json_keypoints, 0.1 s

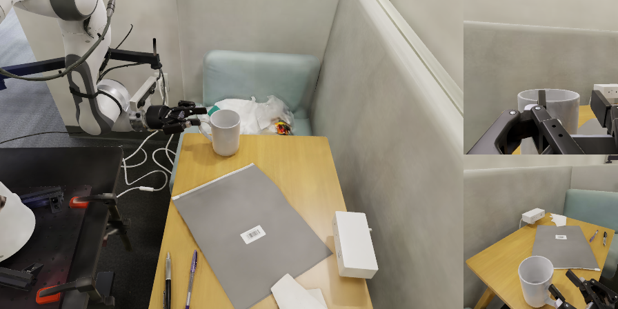R 401 365 129, 91 -33 23, -34 -94 0, 52. Camera 435 -380 713, 5 70 -71, 100 -8 0
{"arm": {"points": [290.9, 405.2, 100.7, 412.8, 399.3, 128.9, 388.4, 331.6, 128.7]}}

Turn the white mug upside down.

{"arm": {"points": [295.5, 412.7, 76.7, 418.5, 410.6, 99.9, 396.5, 342.4, 99.8]}}
